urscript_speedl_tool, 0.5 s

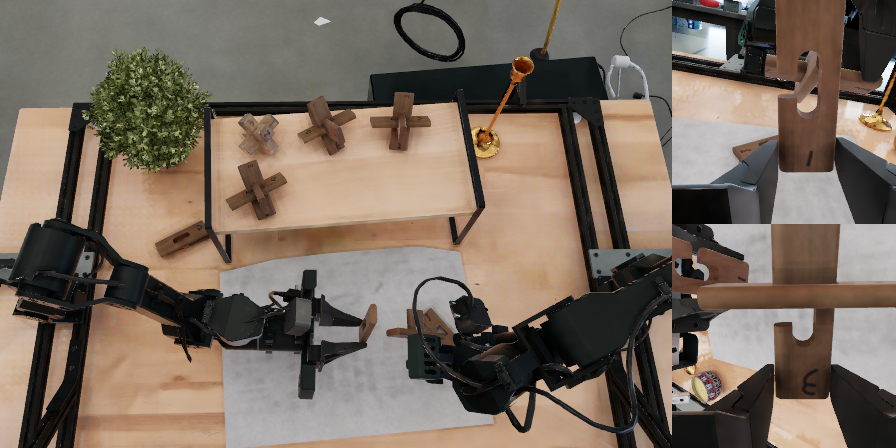R 128 792 82, -60 80 2, 80 60 0, 28. L 42 821 130, 99 10 -1, 1 -20 -98, 28. Camera 926, 1 94 35, 100 -1 0

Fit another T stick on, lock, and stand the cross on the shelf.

speedl(in_tool([0.000, 0.000, 0.000, 0.00, 0.00, 0.00]), a=5) # right
rq_move(255) # right
speedl(in_tool([0.018, 0.004, 0.023, -0.01, 0.17, 0.34]), a=5) # left
rq_move(253) # left
